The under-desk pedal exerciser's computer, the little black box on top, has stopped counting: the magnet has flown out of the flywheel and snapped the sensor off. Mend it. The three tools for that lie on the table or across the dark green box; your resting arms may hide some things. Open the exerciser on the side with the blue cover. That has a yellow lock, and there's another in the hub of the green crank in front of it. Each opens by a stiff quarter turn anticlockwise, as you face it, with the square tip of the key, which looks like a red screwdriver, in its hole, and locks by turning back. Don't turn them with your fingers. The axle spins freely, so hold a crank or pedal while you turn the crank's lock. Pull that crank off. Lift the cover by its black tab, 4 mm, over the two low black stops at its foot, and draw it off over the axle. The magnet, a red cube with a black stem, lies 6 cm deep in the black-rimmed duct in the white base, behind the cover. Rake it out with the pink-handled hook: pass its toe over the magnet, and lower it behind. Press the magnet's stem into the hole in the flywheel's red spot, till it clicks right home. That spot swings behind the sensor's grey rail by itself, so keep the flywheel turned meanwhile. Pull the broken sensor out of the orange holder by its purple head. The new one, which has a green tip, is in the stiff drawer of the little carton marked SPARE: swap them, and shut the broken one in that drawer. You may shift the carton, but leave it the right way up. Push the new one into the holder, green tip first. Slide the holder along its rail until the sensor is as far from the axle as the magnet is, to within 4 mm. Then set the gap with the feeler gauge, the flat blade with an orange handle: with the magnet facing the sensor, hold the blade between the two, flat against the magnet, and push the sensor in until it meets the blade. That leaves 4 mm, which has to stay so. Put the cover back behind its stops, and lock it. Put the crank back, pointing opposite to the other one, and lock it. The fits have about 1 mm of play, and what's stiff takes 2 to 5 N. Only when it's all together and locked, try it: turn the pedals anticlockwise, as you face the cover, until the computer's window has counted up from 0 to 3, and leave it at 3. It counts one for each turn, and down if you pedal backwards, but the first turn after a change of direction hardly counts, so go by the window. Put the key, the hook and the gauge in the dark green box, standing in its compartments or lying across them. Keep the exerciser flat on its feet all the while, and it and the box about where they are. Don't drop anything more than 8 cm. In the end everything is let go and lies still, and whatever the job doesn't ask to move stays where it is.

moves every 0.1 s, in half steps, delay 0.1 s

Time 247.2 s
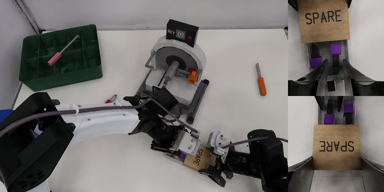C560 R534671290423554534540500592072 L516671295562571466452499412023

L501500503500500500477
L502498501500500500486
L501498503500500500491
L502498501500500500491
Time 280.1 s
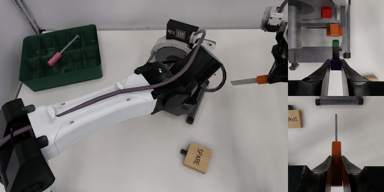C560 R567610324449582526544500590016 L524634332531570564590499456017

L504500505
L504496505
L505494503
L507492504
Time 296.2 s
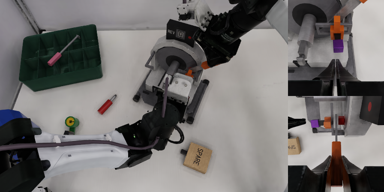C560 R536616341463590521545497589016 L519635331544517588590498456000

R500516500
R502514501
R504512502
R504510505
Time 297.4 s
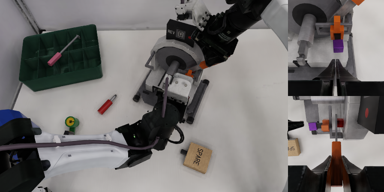C560 R535617343463590520545498589016 L519635331544517588590498456000

R506504497
R506504497
R506504497
R505504498
R503504499
hold
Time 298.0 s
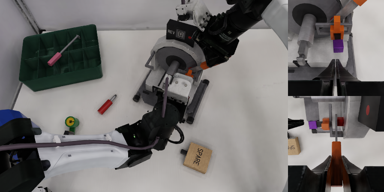C560 R536617343463591520545499590016 L519635331544517588590498456000

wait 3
L503496504
L508492507
L510490508
L512486511
L515482515
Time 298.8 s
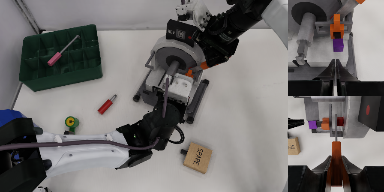C560 R536617343463591520544499590016 L519636331543518588590499456000

L516478516
L514482512
L509486512
L506488510
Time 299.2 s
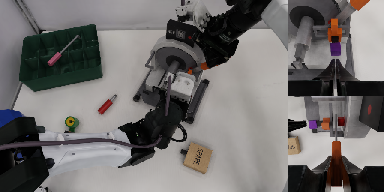C560 R536618342463591519544499590016 L521635332544517588590498456000

L508488511
L508486511
L508486511
L507486513
L507486513
L505488512
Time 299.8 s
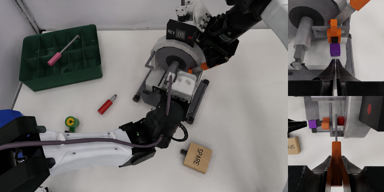C560 R536618343463591519544499590016 L522634333543517589590498456000

L502494508
L503502506
L503504506
L504502509
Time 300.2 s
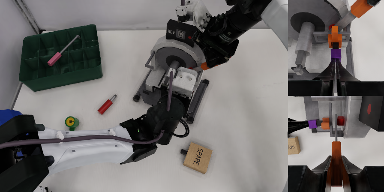C560 R536618343463591519545499590016 L522634334543517589590498456000

L506498510
L505498512
L505498512
L505498512
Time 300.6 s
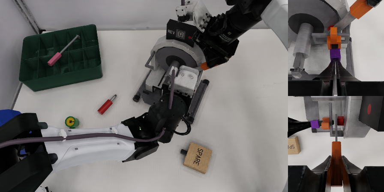C560 R536618343463591519545499590016 L523634335543517588590499456000

L505496512
L507496513
L506496515
L504494514
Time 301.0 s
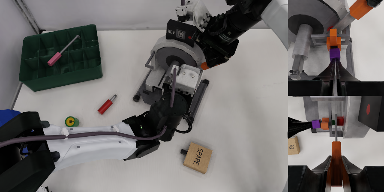C560 R536618343464591520545499590016 L523634336543518588590500456000

L500500500500500500500
hold
L498500499
hold
L491500488
L484502475501500494500
L483502477
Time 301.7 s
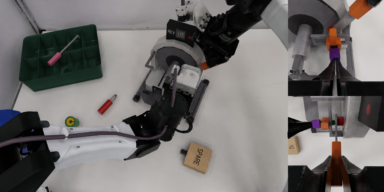C560 R536618343464591520545499590016 L523635336543519588590500456000

L487500477
R501492498 L496478486503500490500
R503484499504500502490 L500470488505500487500
R505470496508500502490 L500470488504500489500
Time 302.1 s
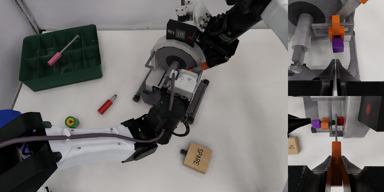C560 R536618343464591520545499590016 L521638334543521588590502456000

R507456492511500504490 L500470488504500489500
R508444489515500506490 L500472488504500489500
R509434487518500505490 L499482493504500493500
R510428485519500506490 L496494498
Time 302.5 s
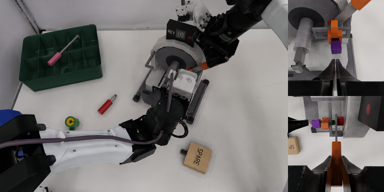C560 R536617342463591521545498589016 L521634333545517588589499455000

R509436487518500505490 L497504501
R510442490515500506490 L496508503
R509446491513500505490 L497506501
R509446491513500505490 L499506502
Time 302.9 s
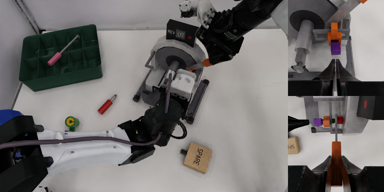C560 R537613342462589524545495589016 L521634333544516588589499455000

R508442490516500504490 L499506502
R507440488518498505490 L499506502
R508444489516498504490 L500506500
R508448490513498505490 L500506500
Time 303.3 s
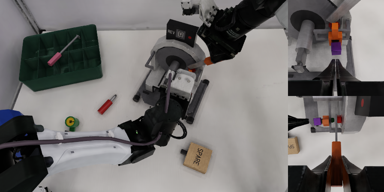C560 R537610341462589526545493589016 L521634333544516588590498455000

R507456492511498504490 L501506498
R506460494511500504490 L500506500
R504464493510498503490 L500506500
R504464493510498503490 L500506500
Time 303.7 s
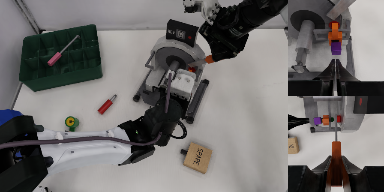C560 R538609341461588527545492589016 L521634333544516588590498455000

R504466493510498503490 L500506500
R503472495508500502490 L500506500
R503484495 L500506500
R498496499 L500504500
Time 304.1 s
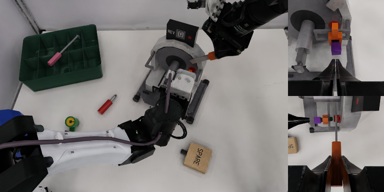C560 R538604340460586531545489589016 L521634333544516588590498455000

R499506502 L501504498
R498510504 L500504500
R498510504 L500504500
R498508504 L500504500
R498508504 L500504500
R498508504 L500504500
R498508504
R498508504
R498508504
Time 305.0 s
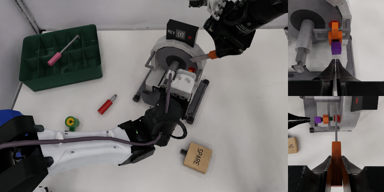C560 R539603340460586532545488589016 L521634333544517588590499455000

R498508504
R498508504
R499504502
hold
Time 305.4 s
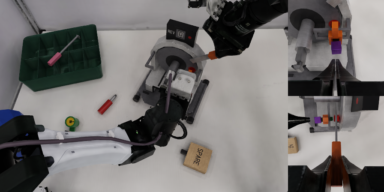C560 R538604340460587531545489589016 L521634333544517588590499455000

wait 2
L487496474499498497500
L472492448
L469490449
L450466454496488486540
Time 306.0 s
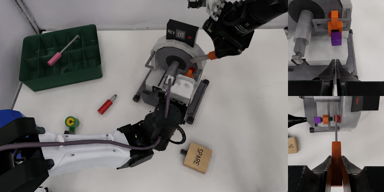C560 R538604340460587531545489589016 L519639327544521587589501454000

L431446471493478476540
L425456482492474477537
R497474485503500504490 L414462494488470475507
R494450469503502504490 L411472508484466475500
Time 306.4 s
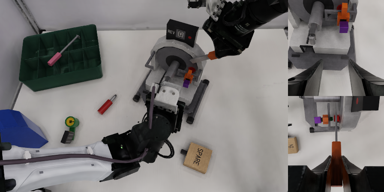C560 R538604340460586531545489589016 L511632323539519590592491462043

R493450467 L425486512485470482500
R470464459501506510490 L424486518487470482500
R444494449496508511490 L424488518489470483500
R423502442494510515490 L419488519487470482500
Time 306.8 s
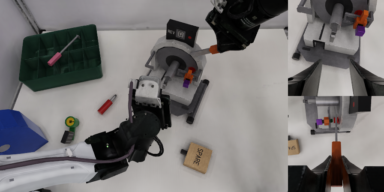C560 R535600336458585532547490588016 L502631324530523593594480474044

R441486458501510514490 L432486515492476486500
R441480475509516516490 L431484517493474485500
R440492481511520517490 L427488517491474484500
R432506479509522516490 L419492519489470483500
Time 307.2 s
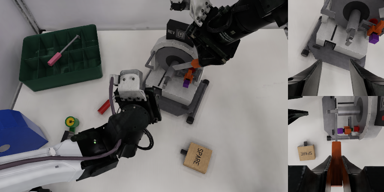C560 R525600330455583531550495586016 L494629327522525594595472485044

R420512479514522517490 L408486523488466480500
R416510491519526520490 L405486519489466478500
R433508502519528520490 L414490515490470481500
R433510509522530519490 L411492513490468481500
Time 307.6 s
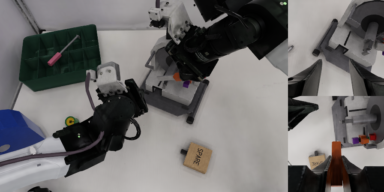C560 R513607324453581534555496583016 L482626330511528595592462501044

R431514517525532521490 L409494512488466480500
R439512517524530518490 L417498509489470483500
R437518516525532521490 L415496506490468481500
R437516520529534523490 L414492503491468479500
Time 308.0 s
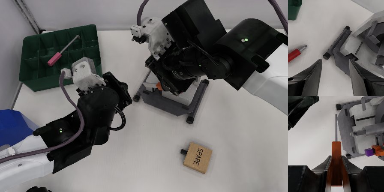C560 R503614322454578543563495578016 L470626333499532595587454516044

R449512522528532520490 L425490500493472480500
R446516520531534522490 L418488501491470479500
R444516524534536525490 L416488500490468476500
R455512523530534524490 L432490499491474479500
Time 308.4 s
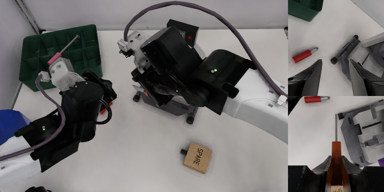C560 R494622322456572554572492569016 L458626333488537592579448532044

R454518521530534524490 L437482498494476478500
R452518526534538525490 L444478494495478479500
R461518525531534522490 L455478496498482483500
R462536516530536521490 L470478497500488488500
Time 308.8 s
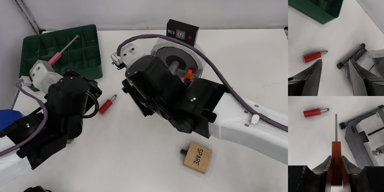C560 R488628321458562566579490560016 L448626333479542588569443544044

R463544514530540524490 L490482497500494491500
R466556509535544528490 L496482500
R467564502537546529490 L497480501
R473560499537546532490 L496478503
